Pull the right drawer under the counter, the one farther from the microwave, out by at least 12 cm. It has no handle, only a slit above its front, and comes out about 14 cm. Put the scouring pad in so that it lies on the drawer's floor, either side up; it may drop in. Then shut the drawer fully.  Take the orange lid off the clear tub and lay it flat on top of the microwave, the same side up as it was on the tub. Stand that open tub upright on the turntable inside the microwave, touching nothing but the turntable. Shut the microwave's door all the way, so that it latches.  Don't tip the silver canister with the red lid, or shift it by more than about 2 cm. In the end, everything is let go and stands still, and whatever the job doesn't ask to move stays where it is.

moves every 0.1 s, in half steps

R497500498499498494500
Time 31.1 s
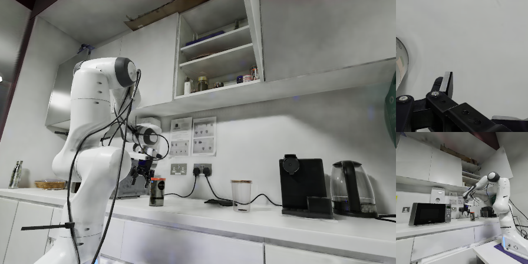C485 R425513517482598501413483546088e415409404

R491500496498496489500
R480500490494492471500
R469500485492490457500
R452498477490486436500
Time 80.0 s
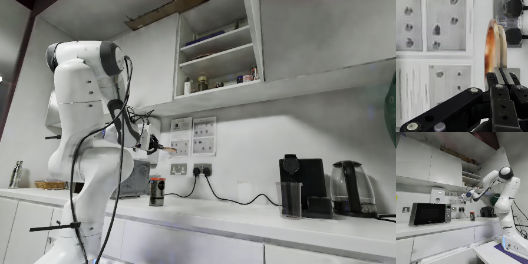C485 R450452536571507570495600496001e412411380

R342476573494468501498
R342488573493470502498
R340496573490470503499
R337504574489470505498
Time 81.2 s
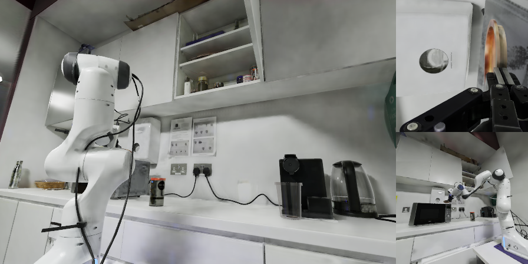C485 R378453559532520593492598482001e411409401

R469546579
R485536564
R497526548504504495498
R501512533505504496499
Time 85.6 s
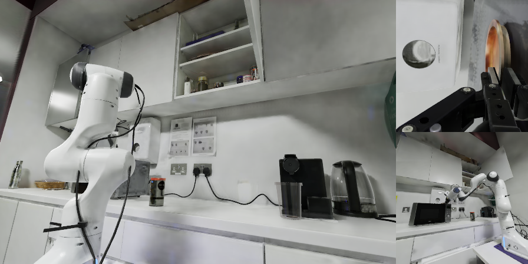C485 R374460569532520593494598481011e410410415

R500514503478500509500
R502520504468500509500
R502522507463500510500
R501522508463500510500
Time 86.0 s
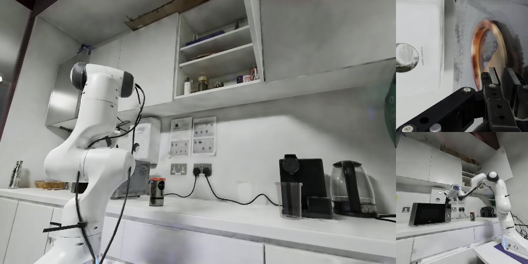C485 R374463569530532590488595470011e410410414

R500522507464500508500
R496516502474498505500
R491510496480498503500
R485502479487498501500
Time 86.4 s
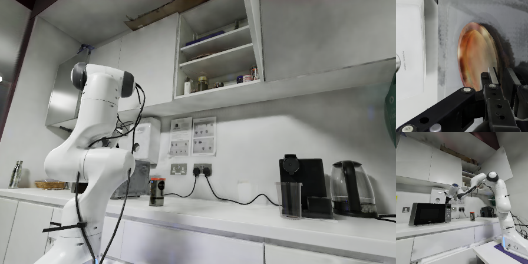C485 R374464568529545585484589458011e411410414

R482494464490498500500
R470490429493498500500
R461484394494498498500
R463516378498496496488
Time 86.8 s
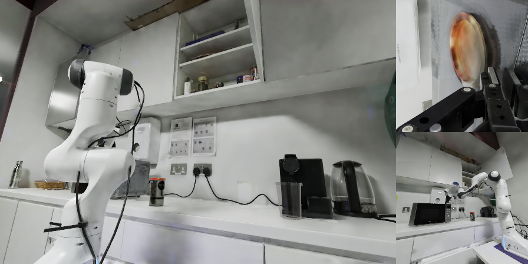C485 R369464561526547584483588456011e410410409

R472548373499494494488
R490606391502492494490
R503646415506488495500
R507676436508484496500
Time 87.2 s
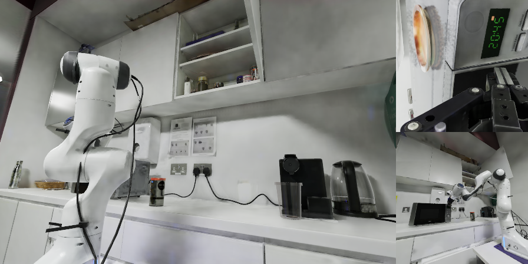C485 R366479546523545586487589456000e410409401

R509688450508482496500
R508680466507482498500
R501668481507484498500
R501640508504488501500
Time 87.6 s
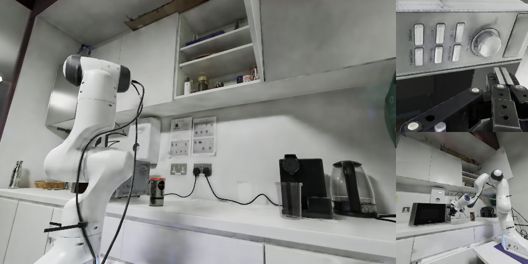C485 R368507539515543589493590457000e409409407

R505616534504492501500
R508582550503494500500
R508558560
R505528564
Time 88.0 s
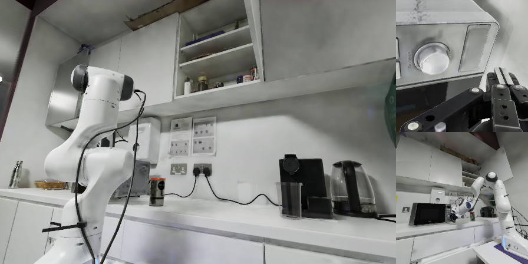C485 R371522542513544589494590456000e409411419

R504508562
R503494560
R506488556507500500500
R505488554
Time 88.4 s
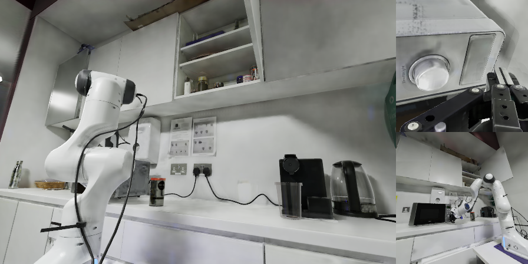C485 R373523547513544589494590456000e409413424

R507490552
R506490549
R505492548
R501492543
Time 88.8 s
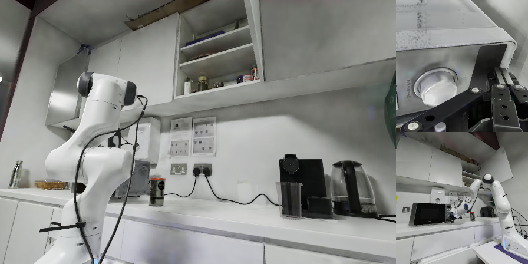C485 R375523551513543589494590457000e410413426

R499492539
R495488526
R494486518
R482478491
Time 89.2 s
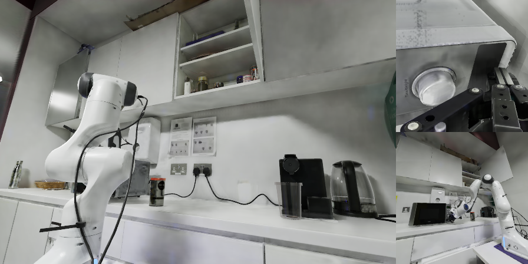C485 R375524551512543589494590457000e410414427

R470472466
R466444455512490501500
R469414450518484499500
R483378465528474498500
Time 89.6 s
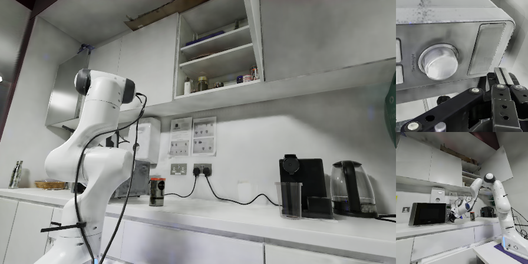C485 R370519546508540591496591460000e409412421

R496354482536466499500
R506368492533468499500
R512392497526476499500
R510430497516486499500
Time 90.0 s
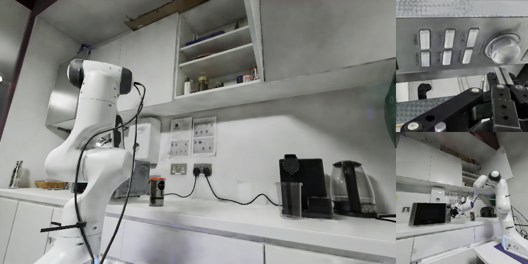C485 R370503545494527596501596473000e410409409

R502458497510492500500
R497474498506496499500
R496482499
R496482502
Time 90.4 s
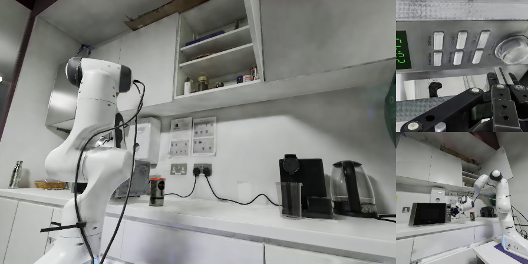C485 R371502545492526596502597474000e411409407

R495482504
R495482504
R496486502
R496490502
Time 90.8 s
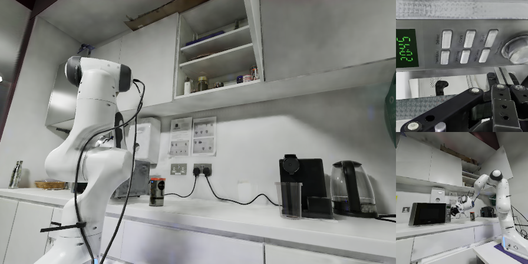C485 R371500545491525597502597476000e411409406

R496496502
hold
R496502502
R496502502
R496502502
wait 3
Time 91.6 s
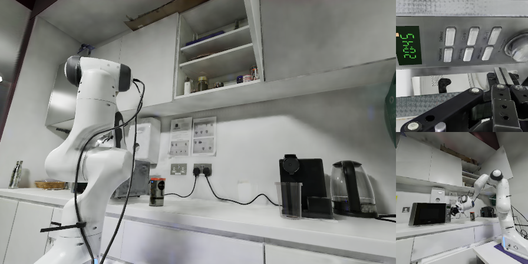C485 R370499545491524597502597476000e411409405

hold
hold
hold
hold
R500504503
R502504501
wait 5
R500498507
R499500514
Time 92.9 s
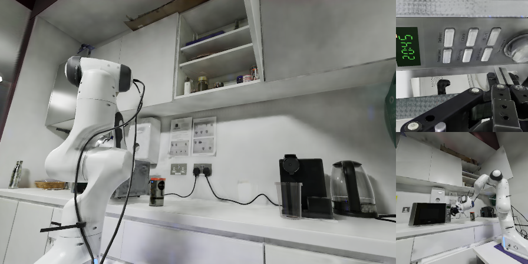C485 R370499545491524597502597476000e411409406

R497500528
R494502538
R489502542
R482504544
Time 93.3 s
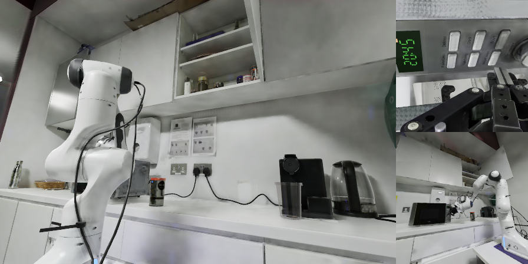C485 R370499550491524597500597476000e411409410

R475506534
R471506523
R471506509
R475502497
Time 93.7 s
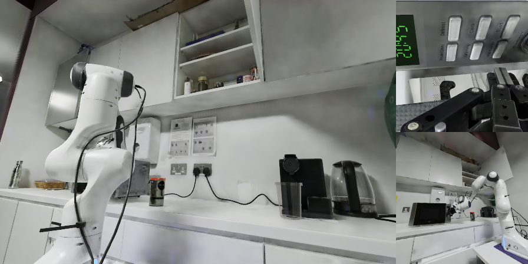C485 R366499553490524596501597476000e410410414

R474500481
R470498470
R460498453502502497500
R454496441504500495500
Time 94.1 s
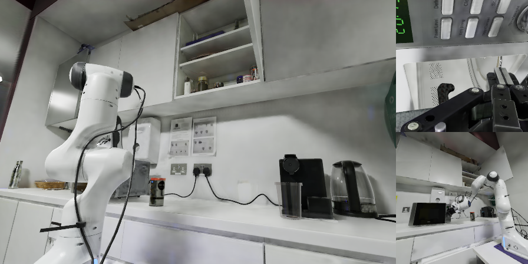C485 R361500551489526596500597474000e410410414

R446494428504500495500
R445492420505500494500
R435488413506502495500
R427488407506502495500
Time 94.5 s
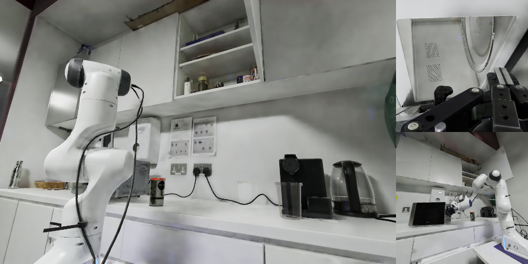C485 R348501541486526595501596474000e408410410

R414490407506506495500
R407490410506508495500
R408492420506510492500
R410494429506512492500
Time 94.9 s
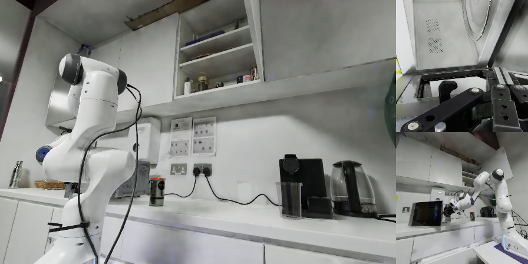C485 R332500529487525596500597475000e405410407

R409500441503516492500
R404504452500520493500
R402508465499520492500
R401512472498520493500
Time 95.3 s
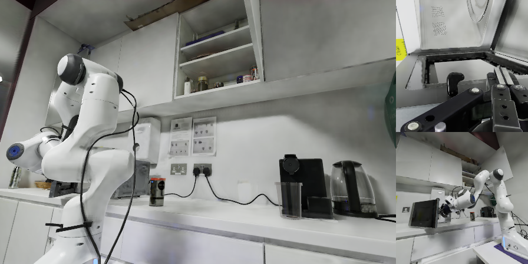C485 R316498520493522597498597478000e401411410

R416516483496520492500
R431520489496522492500
R449520495494518491500
R465520497494516491500
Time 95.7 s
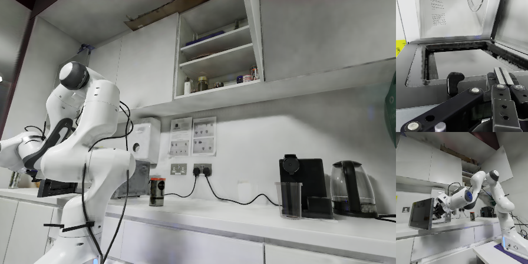C485 R305498518499522598496597478000e397414419

R484516498494512491500
R498512499497510490500
R508508496497510490500
R512506494497508490500
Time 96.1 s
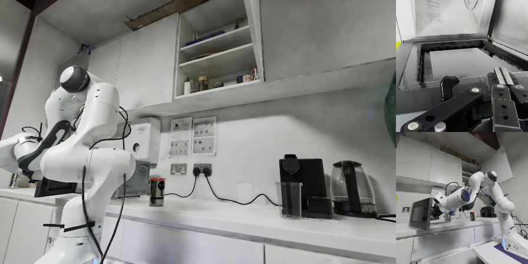C485 R302499519501523597495597477000e394416423

R512504491497508490500
R513504489500508490500
R509502492499506492500
R506504495499504494500
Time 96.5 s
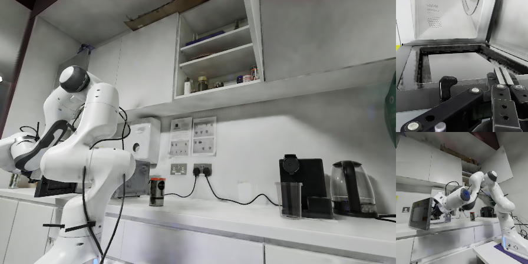C485 R303500517504524597498597476000e394416423

R504502501
R504500505
R504500505
R502500504
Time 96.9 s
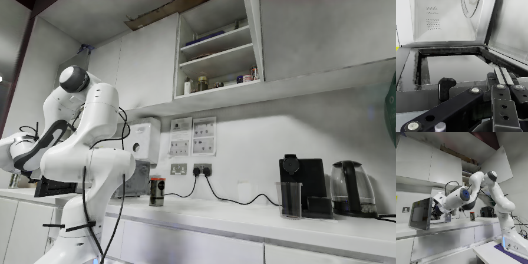C485 R304500517506524597499597476000e394416423

hold
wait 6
R507500500
R516498499
R539496501
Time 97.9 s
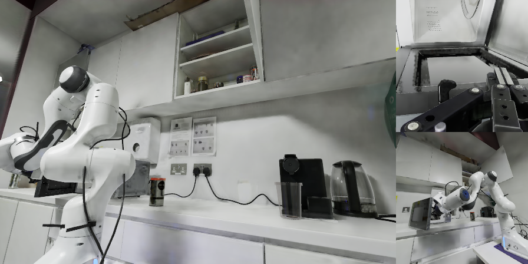C485 R304500518506524597499597476000e394416423

R559494501
R597486509500504507500
R633478515499508512500
R666466527499514519500
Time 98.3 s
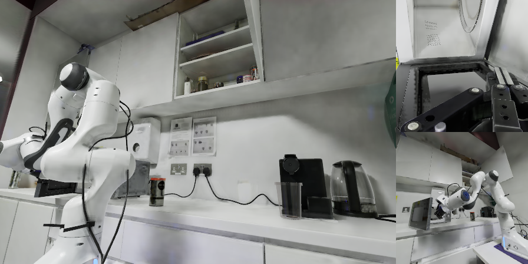C485 R314499522508526596496597474000e398414418

R686460534498520523500
R700456542497526528500
R706456544496530529500
R702460536498532533500
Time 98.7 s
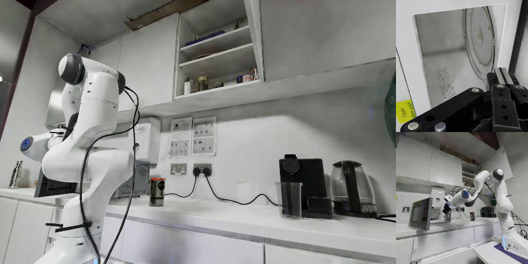C485 R338494530516529594483595474000e404410408

R695464529500532534500
R697470513504538538540
R699474502509542542540
R705476487514548545540
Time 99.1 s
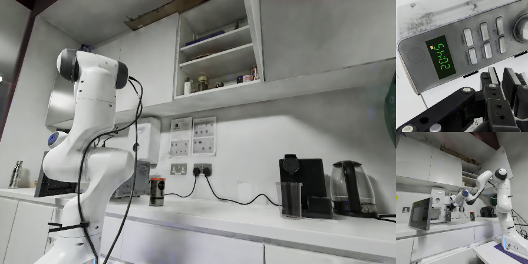C485 R370488538531532589458589482016e410409398

R709478475517552547540
R707480468519552549540
R699480465520552547540
R700482463522554548540
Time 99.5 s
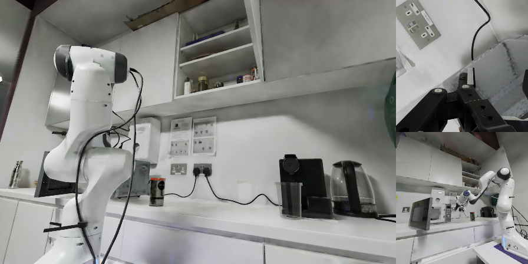C485 R400483538547534581436577505054e413409389

R702482462522556548538
R702484457525556548529
R702486452527556545519
R689492442530556540510
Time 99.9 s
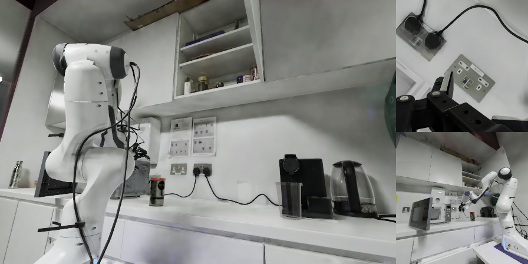C485 R427480535560537571427561531087e414410385

R677496434531554535500
R671500419535556533500
R673500409539558528500
R678500400540562527500e473512463
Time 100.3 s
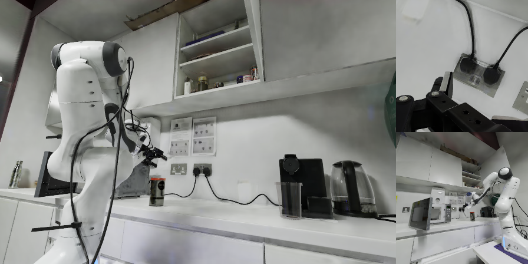C485 R458478526573538556432537564088e414411381

R679500395542564524500e471510472
R678500393541564522500
R676500391539564521500
R666506391534560518500
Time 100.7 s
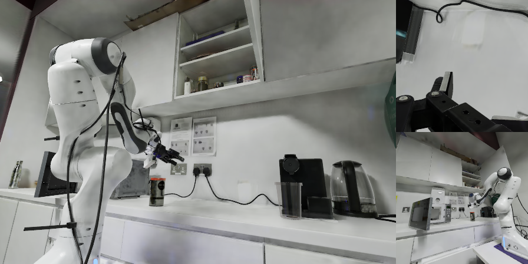C485 R485477512584539538454514588088e412411379

R658512393529556514500
R653520386521554508500
R654528382515552503500
R653536376508550499500
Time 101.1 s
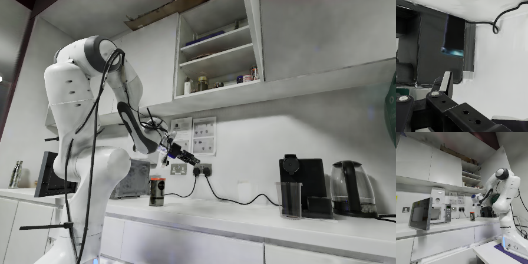C485 R508480495589542518479501598088e412411380

R654542375504548498500
R650542377501544496500
R648542380499542494500
R648544386499540492500
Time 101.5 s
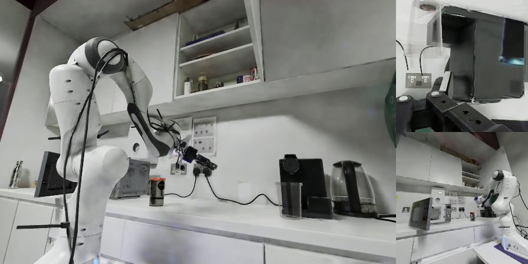C485 R530486475590543498503499600088e415410386

R649548388497538490500
R647560402495534489500
R645572410497530488500
R635584431495524486500
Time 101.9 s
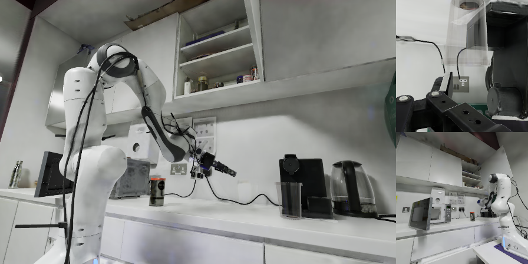C485 R550494459589541481521499598088e423409396

R628594447495518484500
R609588466493512485500
R593580479495508486500
R570560489497504488500
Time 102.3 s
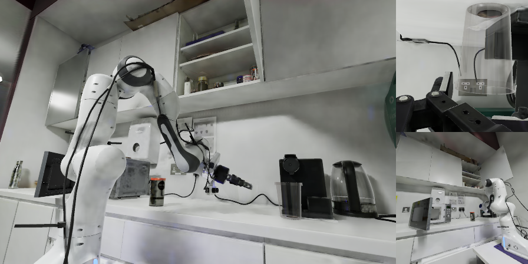C485 R564507452589536473529500596088e435411410

R553542492497500490500
R535524496499498492500
R521510495498498493500
R512504497
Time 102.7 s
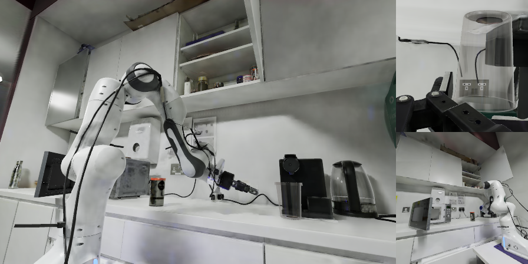C485 R569511452590533471530500595088e439413416

R507500498
R505500496
R504502495
R501504496
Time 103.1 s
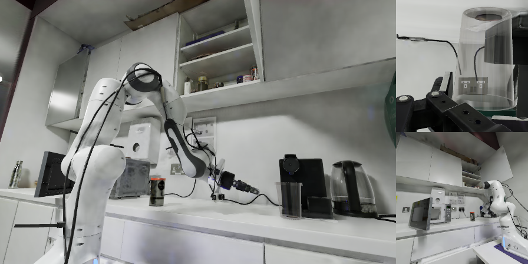C485 R570510452590532472530500595088e440413416

R500504497
R496504499
R494502501
R494500501
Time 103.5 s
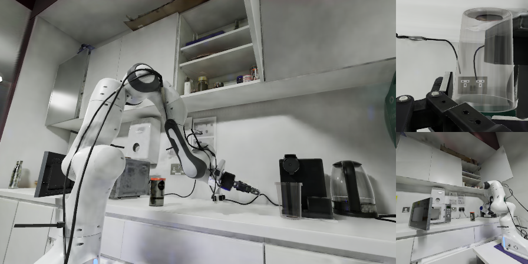C485 R570511452591531472529500596088e440413417

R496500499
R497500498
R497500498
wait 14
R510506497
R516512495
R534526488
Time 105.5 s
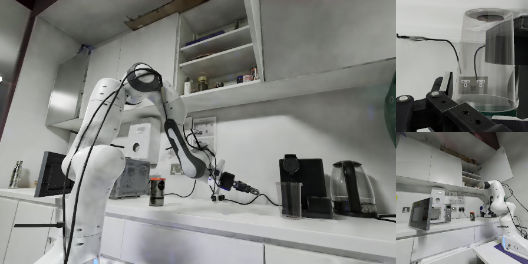C485 R569511451591531472529500596088e440413416

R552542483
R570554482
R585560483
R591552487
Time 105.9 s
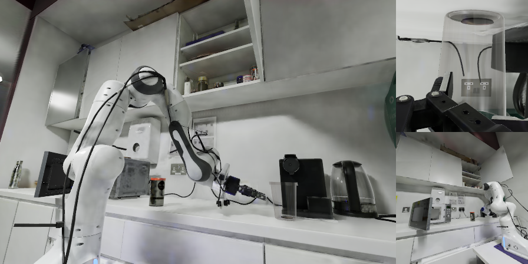C485 R574514447591530471530500595088e444415419

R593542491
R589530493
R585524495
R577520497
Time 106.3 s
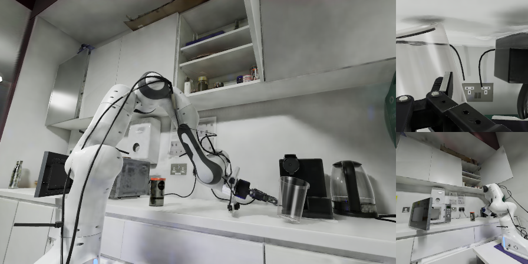C485 R585518444591530471531501595088e451419423

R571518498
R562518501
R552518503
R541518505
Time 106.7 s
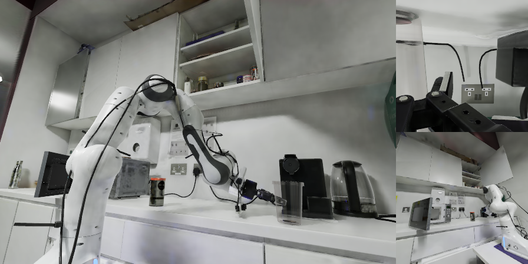C485 R591518442591530471531500595088e454421424

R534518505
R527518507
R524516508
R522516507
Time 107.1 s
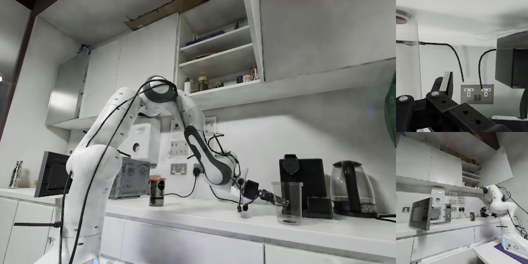C485 R593518442591530471531500595088e456422425

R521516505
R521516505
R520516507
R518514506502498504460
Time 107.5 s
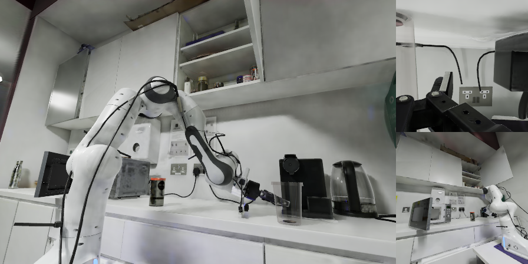C485 R594519442591531472530500595087e456422426

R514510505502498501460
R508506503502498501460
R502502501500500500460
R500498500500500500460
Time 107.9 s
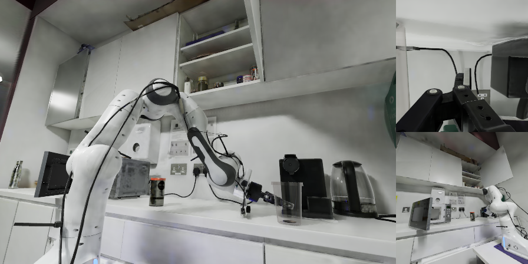C485 R596520443591532472529500596050e458424427

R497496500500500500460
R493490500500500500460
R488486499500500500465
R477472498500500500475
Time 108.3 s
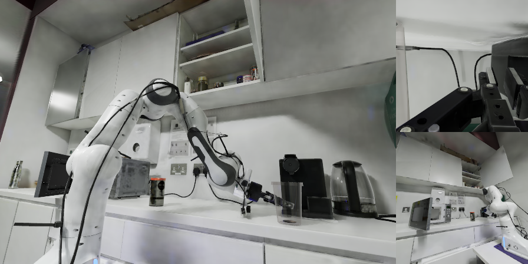C485 R596520443591532472529500596010e458423427

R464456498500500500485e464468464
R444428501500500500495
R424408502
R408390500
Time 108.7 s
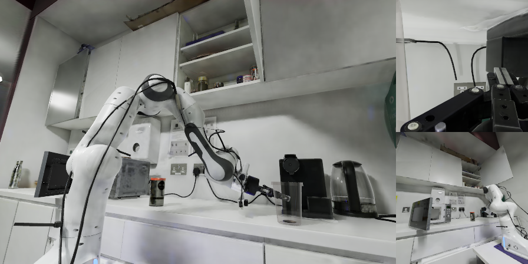C485 R593512445592531475527498596000e453420423

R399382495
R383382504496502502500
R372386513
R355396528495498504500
